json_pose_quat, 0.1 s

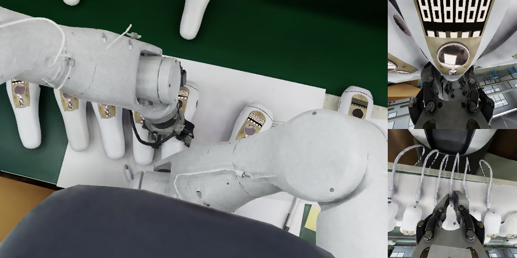R 190 41 14, 2 0 -100, -16 99 -1, 9. L 302 61 48, -24 -21 -95, 11 -98 19, 54. Camera 190 -10 974, 16 4 -99, 24 -97 0
{"right": {"position": [0.190, 0.041, 0.014], "rotation": [0.008, -0.079, 0.997, -0.003], "gripper": 0.009}, "left": {"position": [0.302, 0.061, 0.048], "rotation": [0.102, 0.986, 0.042, -0.127], "gripper": 0.054}}

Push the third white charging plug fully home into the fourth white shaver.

{"right": {"position": [0.190, 0.043, 0.026], "rotation": [0.007, -0.077, 0.997, -0.003], "gripper": 0.000}, "left": {"rotation": [0.102, 0.986, 0.041, -0.128], "gripper": 0.040}}
